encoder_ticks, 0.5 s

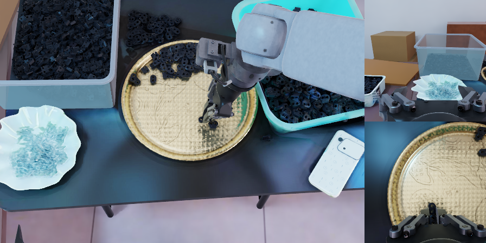R joints 37 50 -104 73 61 -23 -45, 549 -235 37, 7 29 -96, 94 -33 -3, 13. L joints 100 -76 -32 -129 -11 14 2, 416 194 144, 95 -18 -25, -18 -98 2, 90. Camera 165 -58 915, 40 -13 -90, -31 -95 0
2472,2612,869,2881,2746,1788,1534,13,3191,1178,1682,577,1918,2207,2069,90

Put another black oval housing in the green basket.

2616,2528,830,2891,2685,1798,1393,3,3191,1178,1682,577,1918,2207,2069,90
